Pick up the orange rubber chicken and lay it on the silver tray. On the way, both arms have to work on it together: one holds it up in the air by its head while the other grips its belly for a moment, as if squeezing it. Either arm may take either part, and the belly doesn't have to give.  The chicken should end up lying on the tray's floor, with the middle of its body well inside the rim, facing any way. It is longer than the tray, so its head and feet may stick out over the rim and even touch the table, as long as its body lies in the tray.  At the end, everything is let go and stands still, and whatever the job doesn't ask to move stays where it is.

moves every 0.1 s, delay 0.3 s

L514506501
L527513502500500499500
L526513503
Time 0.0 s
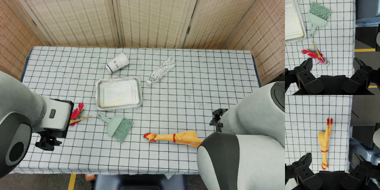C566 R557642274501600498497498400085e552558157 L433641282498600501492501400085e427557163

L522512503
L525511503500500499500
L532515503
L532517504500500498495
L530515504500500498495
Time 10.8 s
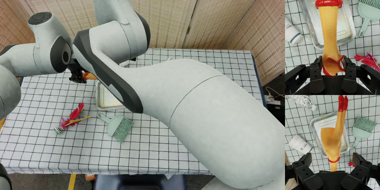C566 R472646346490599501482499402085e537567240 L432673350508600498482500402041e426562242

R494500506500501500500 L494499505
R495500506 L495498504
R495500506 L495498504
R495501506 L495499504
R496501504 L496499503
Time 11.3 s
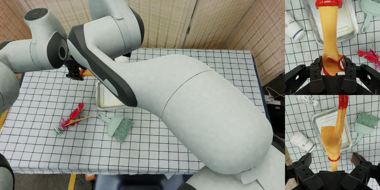C566 R468646349489599501481499402085e534571244 L429673353508600498481500402041e425564244

R498501502 L498500501
hold
hold
hold
R499515502
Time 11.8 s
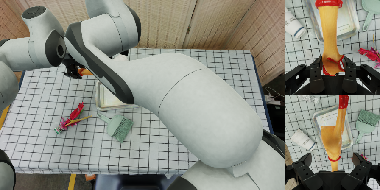C566 R466646351490599501480499402085e533573246 L427673354508600498481500402041e425564245

R498529502
R498525502
R498519502
R499514501501501500500
R499521501
R499519501
R499511501
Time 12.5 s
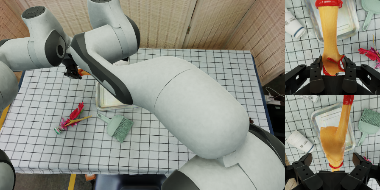C566 R466656351490599501480499402085e532575248 L427673354508600498481500402041e425564245

R499507501
R499509501
R499509501
R500507501
R499507500
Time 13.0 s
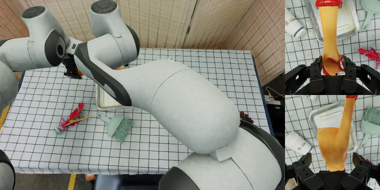C566 R465663351490599502480499402085e532576249 L427673354508600498481500402041e425564245

R499506501
R500505501500500500460
R500503501500500500460
R500502500500500500460
R500501500500500500460
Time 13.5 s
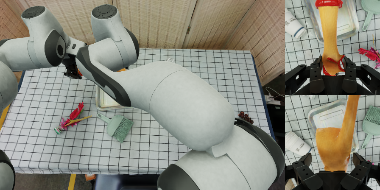C566 R465667352490599502480499402083e531578250 L427673354508600498481500402041e425564245

R500500502501500501460
R501500503501500501460
R500500503501500501460
R500500503501500501460
R500500503501500501460
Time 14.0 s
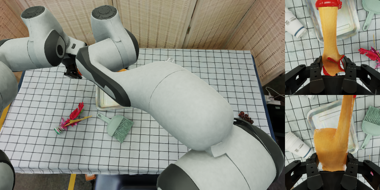C566 R465668351490600501480499402050e531578250 L427672355508600498481500402041e425564245

R500500503
R500500502
R500500502
R500500502
R500500503
R500500503
R500500503
R500500503
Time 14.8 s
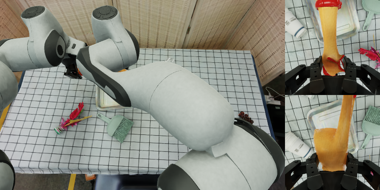C566 R465668351490599501480499402050e531577250 L427672355508600498481500402041e425564245

R500500503
R500500503
R500500503
R500499503501500500535
R500498503501500500535
R500497503501500500535
R500497502500501500527
R500491501500501500517 L499510501
R501485499500500500508 L499518502
R503477497 L499529503
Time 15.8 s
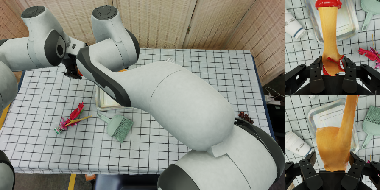C566 R465667352490599502480500402072e532577250 L427672354509600497481499402041e425565245

R506473495 L499533503
R512474495 L499534502
R517477495 L499534502
R515484495 L499527502
R520488492 L499527503
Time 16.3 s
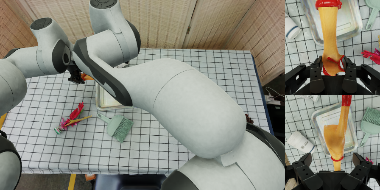C566 R467657352490599503479501402085e533574247 L427685354509600497481499402041e424568249

R524491491 L499527503501500501490
R524492492 L499525502
R518493494 L499521502
R513496494 L499514503
R515496495 L499513503501499501490
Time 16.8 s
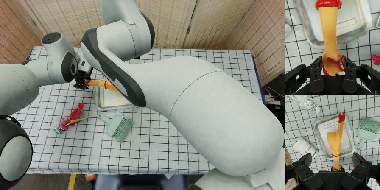C566 R478649350490599503479500402085e537568242 L427701353508600497480499402041e424573256

R513496495 L499513503
R506499496 L499506503
R503500496 L499504503
R505499497 L499504503
R508497497 L500507502
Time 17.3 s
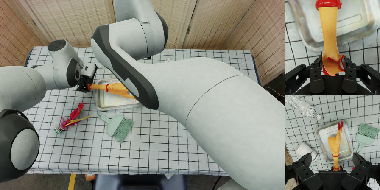C566 R485646348490599503479500402085e541565238 L427708353508600498481499402041e424577259

R508497497 L499507503
R506498496 L499505503
R506499496 L499505503
R503499497 L500504503
R501500498 L500502503
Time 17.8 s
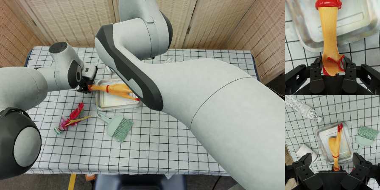C566 R488645348490599503479500402085e541564237 L427711353507600498481499402041e424578260

R499500498 L500499503
R499500498 L499499502
L499499502
hold
hold
